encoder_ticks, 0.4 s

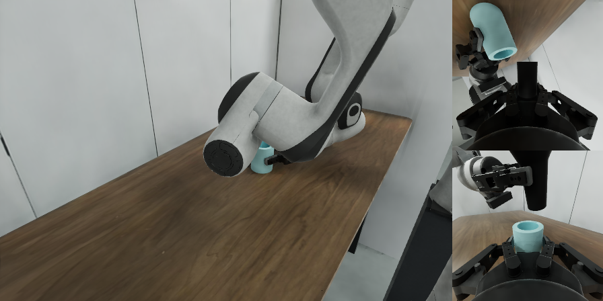R joints 3 22 8 -146 129 110 142, 480 16 44, 51 84 -17, 86 -52 0, 59. L joints -13 5 11 -146 -108 107 -51, 497 31 171, 37 -92 -13, 88 30 38, 41. Camera 129 636 447, 54 -69 -48, -79 -61 -1
2082,2298,2140,387,3521,3302,3668,59,1901,2101,2177,387,824,3269,1468,41

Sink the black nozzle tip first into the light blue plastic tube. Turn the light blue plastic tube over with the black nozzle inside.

2080,2307,2136,391,3508,3298,3665,19,1889,2095,2157,362,794,3294,1238,1
